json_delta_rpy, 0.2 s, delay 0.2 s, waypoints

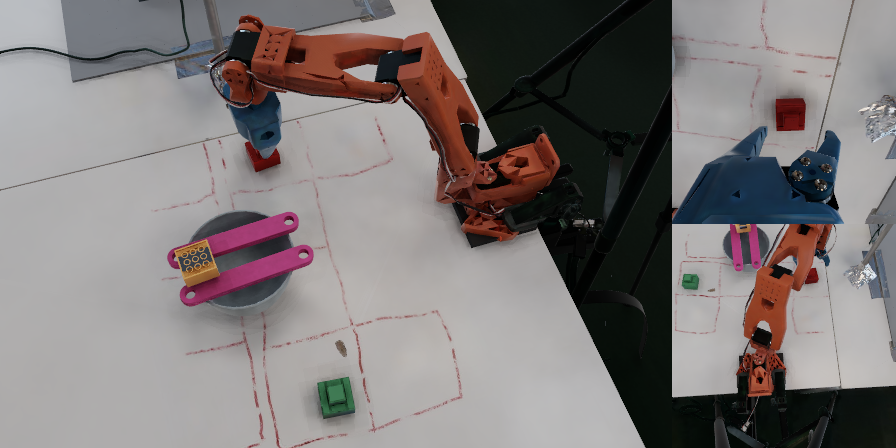R 214 -126 52, -2 -4 -100, 10 -99 4, 50. Camera 256 298 659, -13 -44 -89, -96 29 0

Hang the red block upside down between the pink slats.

{"arm": {"position": {"x": -0.6, "y": -1.9, "z": -12.0}, "rotation": {"roll": -0.5, "pitch": -1.0, "yaw": 0.3}}}
